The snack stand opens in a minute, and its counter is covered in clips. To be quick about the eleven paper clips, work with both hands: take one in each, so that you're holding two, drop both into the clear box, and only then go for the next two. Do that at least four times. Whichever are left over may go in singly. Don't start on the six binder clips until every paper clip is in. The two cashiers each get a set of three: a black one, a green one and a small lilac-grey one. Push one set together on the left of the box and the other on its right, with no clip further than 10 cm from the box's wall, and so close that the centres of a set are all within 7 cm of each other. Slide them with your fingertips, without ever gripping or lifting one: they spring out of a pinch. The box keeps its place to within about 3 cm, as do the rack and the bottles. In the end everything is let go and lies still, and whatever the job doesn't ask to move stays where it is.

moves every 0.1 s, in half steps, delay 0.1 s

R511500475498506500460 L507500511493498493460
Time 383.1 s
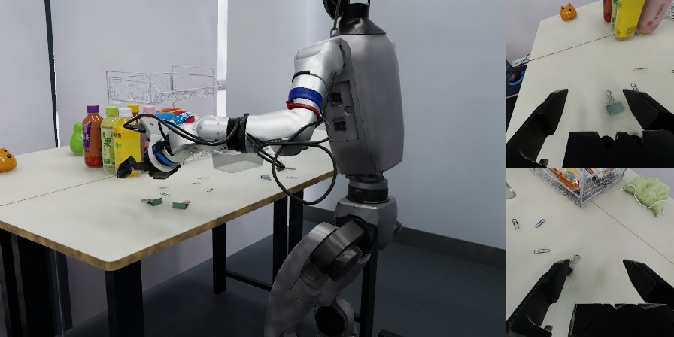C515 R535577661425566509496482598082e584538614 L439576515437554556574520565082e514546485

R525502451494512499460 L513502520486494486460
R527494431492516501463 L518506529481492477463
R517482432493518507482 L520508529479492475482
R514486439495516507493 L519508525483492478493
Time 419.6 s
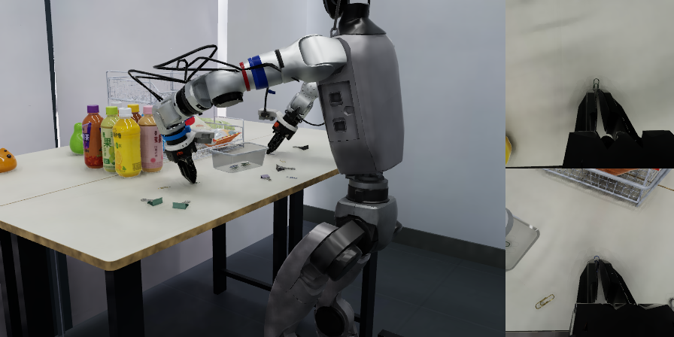C515 R509590631445583511523503597007e573538616 L464590554528594521560500420007e485529519

R513516496499500492494 L508510499498500498495
R513516496499500492494 L506510497498500498495
R513496496499500494494 L506492497
R513476496499502494494 L508472499
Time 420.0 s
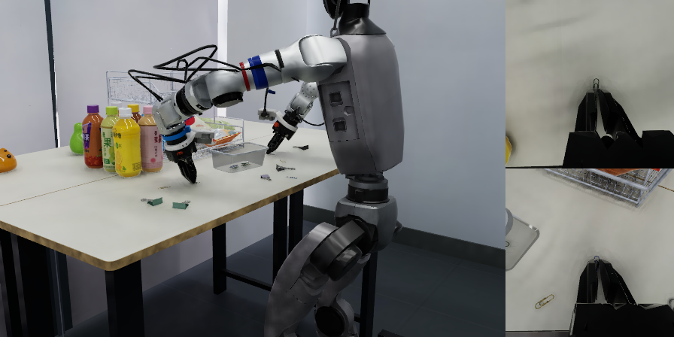C515 R509590631446583511523502597007e573538616 L464590553528594521560500420007e484528519

R508450487 L513448508
R489426478 L512428520
R487444480 L512448520
R490470487 L510474513
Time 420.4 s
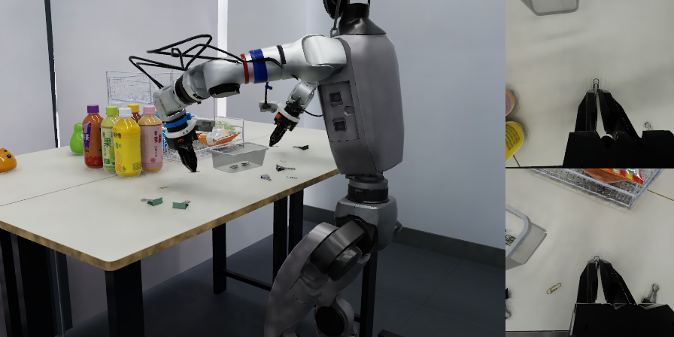C515 R511583630449585512525501597007e574536617 L465582554528594519560499420007e484524515

R495490493 L505490509
R494492497 L501490508
R492492497 L499490508
R492492497 L497490506
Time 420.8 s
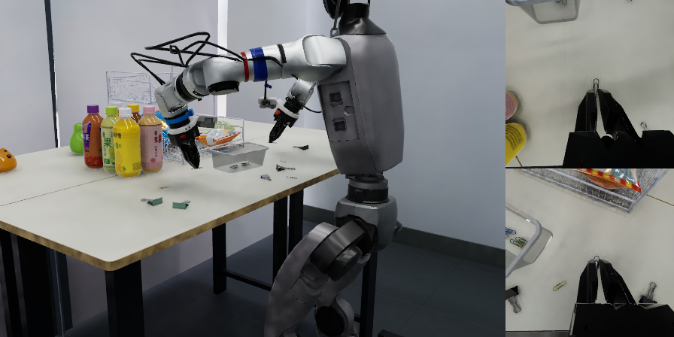C515 R510582629449586512525501597007e573535617 L466581554529594519560498420007e483522515

R494494497 L499492506
R496496497 L499496504
L499496504
hold
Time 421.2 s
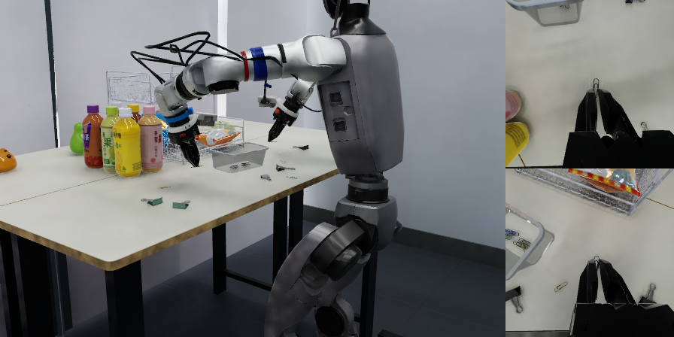C515 R510581629449585511524502597007e573535617 L466580555529594520560498420007e483522515

hold
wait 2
R487492478500490502494 L515488524505494495495
R476484456501480504494 L530474548510488487495
R479486461502482502494 L527478542510488487495
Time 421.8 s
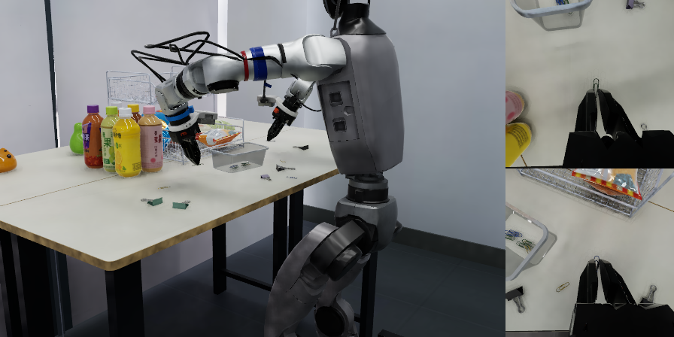C515 R508579627447584510521502598007e572535617 L467579557530593522561499421007e483522515

R481484459500482502494 L528476544510486487495
R478474455499478504494 L533470553512484485495
R476472452499476504494 L535468555512484485495
R476472450499476504494 L537468559514484484495
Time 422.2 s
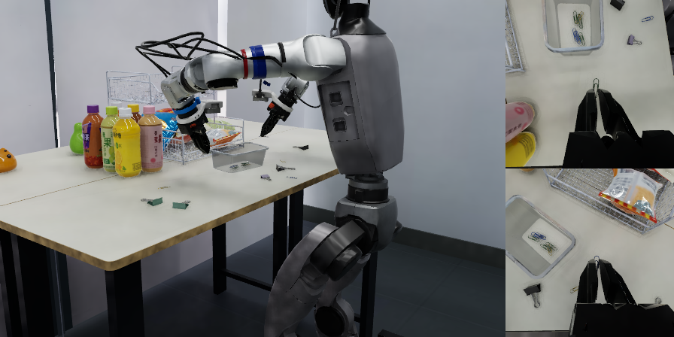C515 R503575620443582504509502600007e569534618 L472574565535588531568499427007e483520516

R475472446499474504494 L540468564516484484495
R476474450500476502494 L538470562516486486495
R475488448500476502494 L540478564516484486495
R473500442498474502494 L543486570518482484495
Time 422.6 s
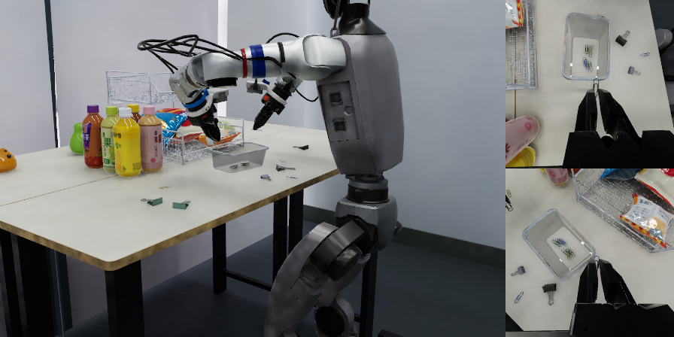C515 R498569611440580495494501600007e565533618 L478569575539582542575499434007e483520517

R475504448499478504494 L540492564516484486495
R478518465501480504494 L530514546514486488495
R485532474501482504494 L522530533511488489495
R486536482501484504494 L519534527511490491495
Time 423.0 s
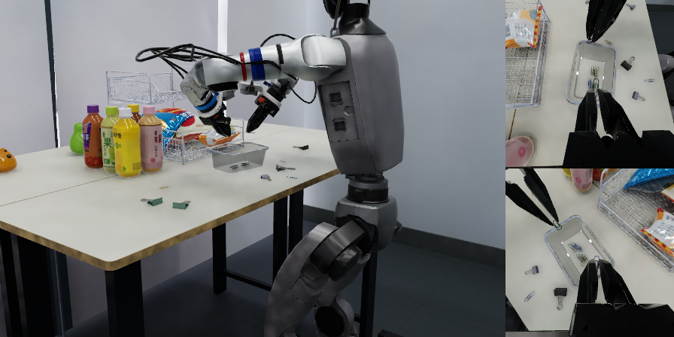C515 R494570602440579486480503598007e561534617 L484569585540575553581498441007e483522520

R488532486500488502494 L513526524511492495495
R493530489500492500494 L510520519509494495495
R495524491500494500494 L510516515508496497495
R497518494500494502514 L507516511506496497514
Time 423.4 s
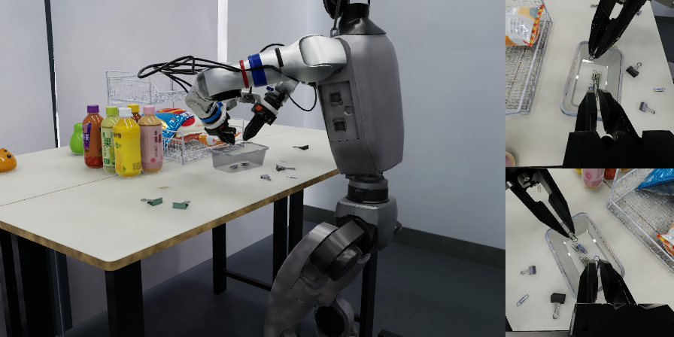C515 R492574599440577481473503596007e560535616 L486574588540571558584498445007e484527521

R499520496500494500514 L507516507506496497514
R500520498500494500510 L507516507506498497511
R500522500 L505516507506498497500
R498518498502496500500 L505514507
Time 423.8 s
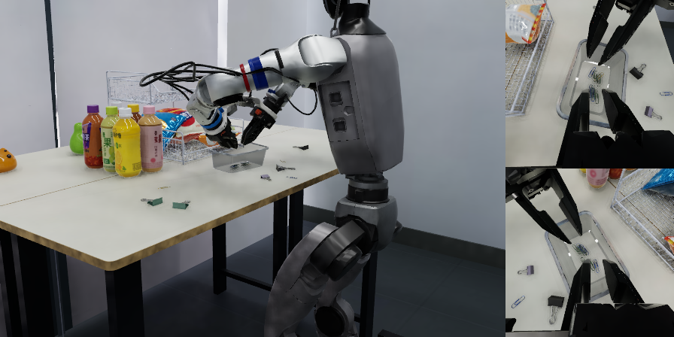C515 R491576598440577479469503595019e560535616 L487577589540568562585498447019e485529520

R500514500 L503510504
R502510500 L504506503
R502506500 L506504503
R502506500 L506504503
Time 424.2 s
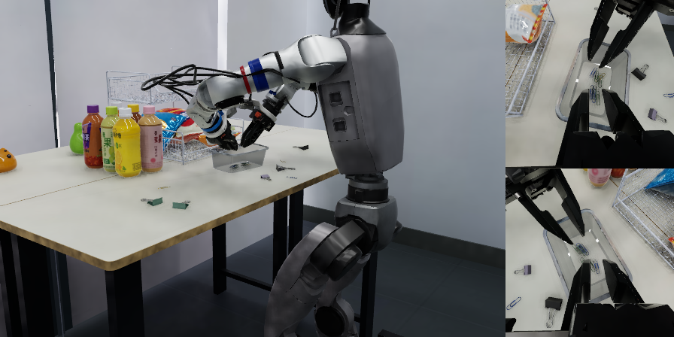C515 R491578598439577478468502595019e560536616 L486578589539567563585499448019e485530521

R502506500 L506504501
R502506500 L506504501
R502506500 L504502501
hold
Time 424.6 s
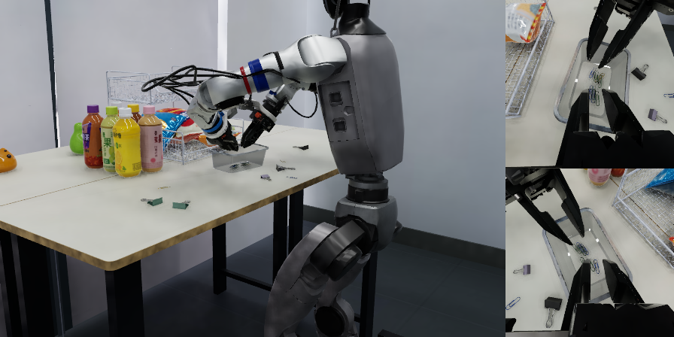C515 R491578598440577478468502595019e560536616 L487578589540567563585498448019e485531521

hold
hold
hold
R508496503500488498512 L493488491496500503512
R517492506501478494512 L484476482489502507512
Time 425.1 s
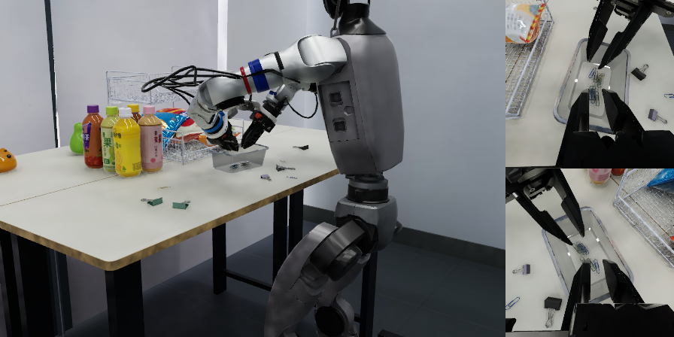C515 R492579598440577478467502594022e560535616 L487578589540567563585499447022e485530521

R525484511505466493507 L472468468485504510507
R529482512505460493500 L465468459480504512500
R533482512505456491500 L460478448478504511500
R535484513507454491500 L461484446476504511500
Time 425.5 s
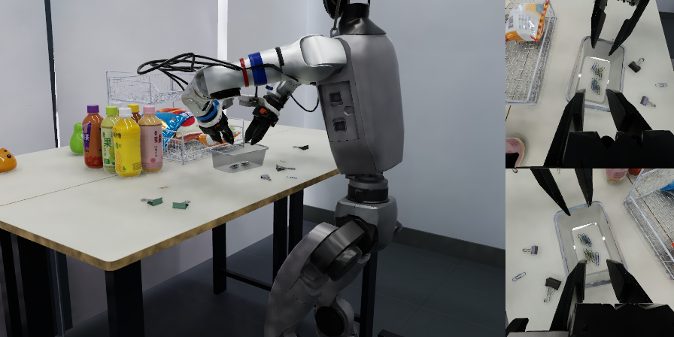C515 R496576600449580467449502586031e561530619 L482572585537574557584500446031e484525519

R534484515507454493500 L457494446476504513500
R536486515507454493500 L453498445478504513500
R534486517509456493500 L451506443478502515500
R534486517511456493500 L449508443478502515500
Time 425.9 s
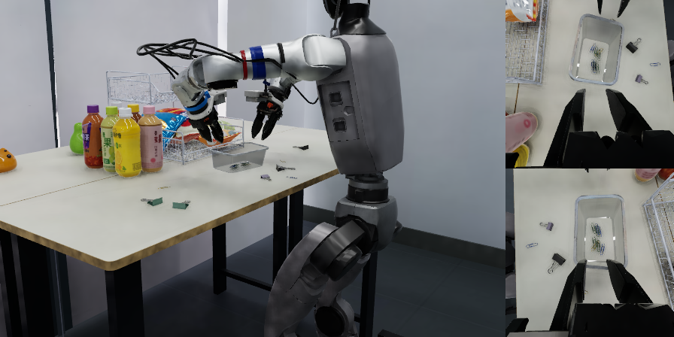C515 R502573601464583458427503568031e562524621 L476571576533583546582499443031e483520517

R536492519511456495500 L451512443478504515500
R538496521511456495500 L449516443478504515500
R536502521510456497500 L449518443478502515500
R534506521510456497500 L449520445480502515500
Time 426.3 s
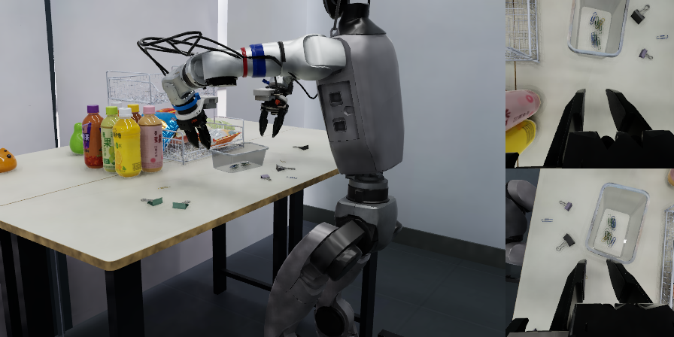C515 R509572603479586454411502545031e563521621 L468573567527590534580499440031e483519516

R532514518512454498500 L451524445480502517500
R530520520512456498500 L451526445480504517500
R524526515512456500500 L455530444478504515500
R520528513512456500500 L455532444478502515500
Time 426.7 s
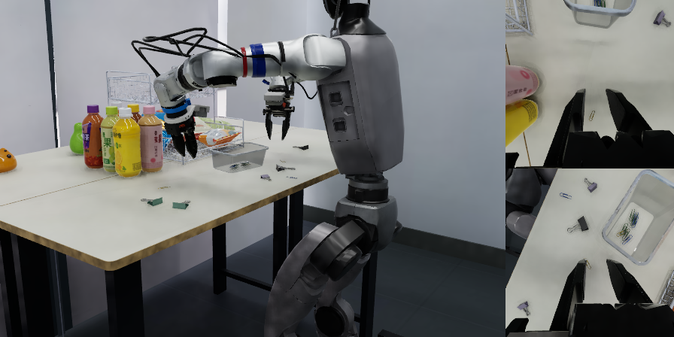C515 R515576606493590456402502519031e562521621 L460577559519595524578500438031e483519517

R513520510508472499500 L469522458483500510500
R511520510506476499500 L473518462485500508500
R509518509506478501500 L475518462485500508500
R509520509506476501500 L473520462485500508500
